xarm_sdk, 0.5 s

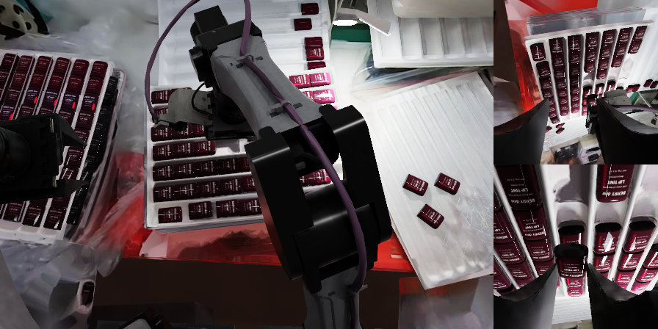R 368 -7 162, 5 4 -100, 99 10 6, 29. L 236 231 314, 26 5 -96, 96 12 27, 49. Camera 42 -24 800, 37 5 -93, 3 -100 -4
right.set_servo_cartesian([367.9, -6.7, 161.8, 176.7, -1.8, 96.1])
right.set_gripper_position(283)
left.set_servo_cartesian([236.4, 231.1, 314.3, 164.5, -1.1, 97.6])
left.set_gripper_position(478)

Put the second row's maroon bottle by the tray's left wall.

right.set_servo_cartesian([352.1, -144.9, 170.3, 180.3, 0.0, 97.9])
right.set_gripper_position(185)
left.set_gripper_position(480)
